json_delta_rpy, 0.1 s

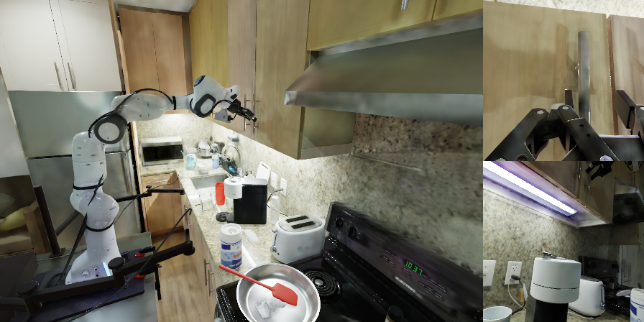R 767 38 713, 83 10 -55, -11 99 1, 48. Camera 203 -1040 863, 40 86 -30, 91 -42 0

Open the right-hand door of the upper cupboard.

{"arm": {"position": {"x": 0.9, "y": 0.1, "z": -0.6}}}
